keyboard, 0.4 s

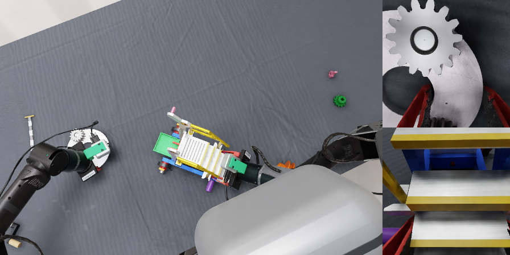R 84 874 94, -78 55 30, 37 0 93, 72. L -308 909 105, 14 99 8, 53 0 -85, 44. Camera 923, 0 97 23, 100 0 0

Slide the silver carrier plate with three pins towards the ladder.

R> x40 L> d3 r1 w1 e2 x44
